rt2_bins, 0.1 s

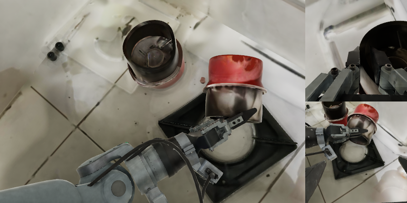R 246 -244 255, 65 41 -64, 54 -84 0, 101. L 390 -174 131, 66 -74 -14, 19 35 -92, 15. Camera 182 -157 861, 25 21 -94, 22 -96 -16

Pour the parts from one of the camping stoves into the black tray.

0 128 128 128 128 128 128 0 126 129 127 134 119 124 255
